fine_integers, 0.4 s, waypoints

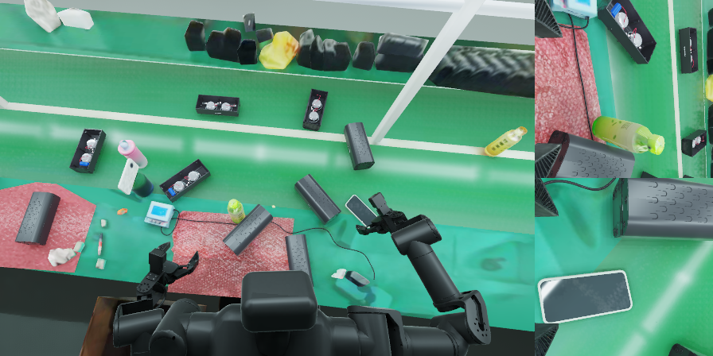R 420 -389 97, 33 22 -92, 60 -80 3, 108. L 253 327 202, 76 -23 -61, -26 -96 4, 108. Camera 79 12 1280, 39 2 -92, 5 -100 0
42035,-38937,9697,-28245,-9530,-5893,10800,25316,32729,20187,26734,-3309,13035,10800

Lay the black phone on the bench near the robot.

47613,-40543,6413,-28124,-11265,-3425,10800,25316,32729,20187,26734,-3309,13035,10800
